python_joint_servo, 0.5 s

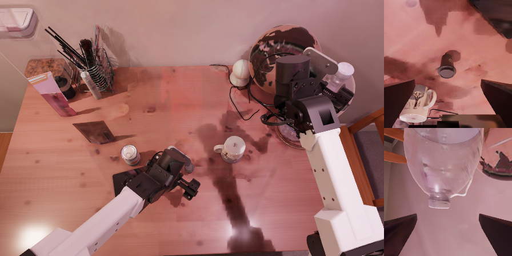R joints 13 118 135 -53 59 29, 518 -333 377, 59 -73 -33, 76 65 -8, 87. L joints -38 103 75 -31 -2 0, 357 35 100, 39 -28 -88, 59 80 0, 87. Camera 150 6 865, 43 -2 -90, -2 -100 1
right.servo_j([0.223, 2.053, 2.349, -0.924, 1.030, 0.505])
right.gripper.move(0.087)
left.servo_j([-0.665, 1.806, 1.311, -0.541, -0.029, -0.006])
left.gripper.move(0.087)

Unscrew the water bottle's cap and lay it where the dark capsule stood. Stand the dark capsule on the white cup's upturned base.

right.servo_j([0.189, 2.085, 2.360, -0.854, 1.094, 0.524])
